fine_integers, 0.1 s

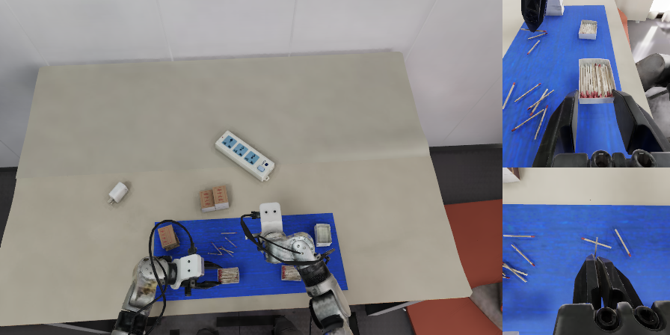R 339 -30 50, 42 5 -91, 10 -99 -1, 2. L 242 90 55, 5 -88 -48, -100 -6 1, 31. Camera 60 19 1020, 44 -1 -90, 0 -100 1
33893,-3041,4979,-30350,-1547,-6670,156,24180,9050,5453,16241,-15163,9602,3149

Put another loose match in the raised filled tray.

33310,-2183,6056,-29446,-4459,-6897,0,24175,9052,5444,16239,-15158,9606,3006
